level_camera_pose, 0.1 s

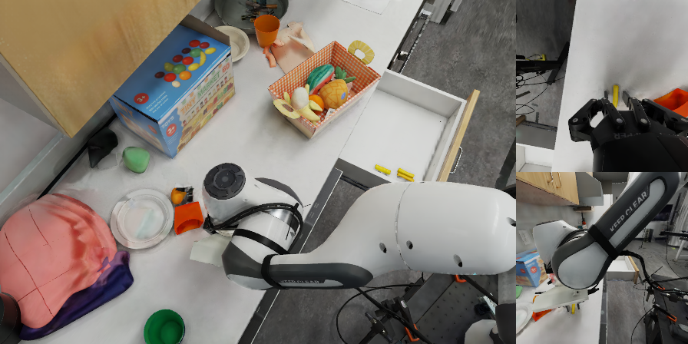R -52 894 260, 0 100 0, -98 0 22, 40. Camera 906, 0 89 45, 100 0 0
R487724315500600500402500522040

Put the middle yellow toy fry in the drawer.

R487724315500600500402500522036
